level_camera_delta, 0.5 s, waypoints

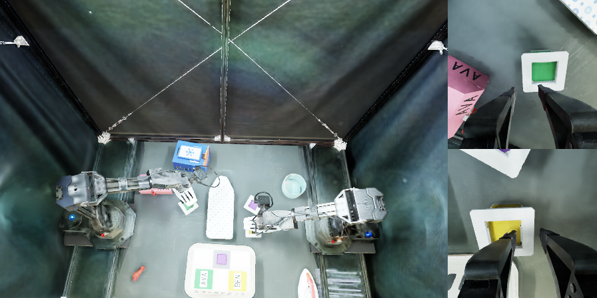R 179 1206 203, 1 100 3, 100 0 -3, 25. L -145 1160 331, 3 100 3, 60 1 -80, 25. Camera 1255, 2 90 43, 100 -2 0

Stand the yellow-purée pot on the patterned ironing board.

R498498501500499500475 L500499499500500500499
